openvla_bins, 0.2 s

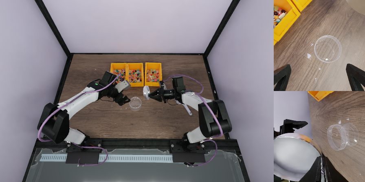R 85 31 926, -92 9 38, 37 52 77, 3. L -73 28 928, 58 20 79, 52 65 -55, 87. Camera 953, 0 -50 -86

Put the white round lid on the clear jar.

112 125 123 127 109 136 0 127 130 128 137 168 125 254
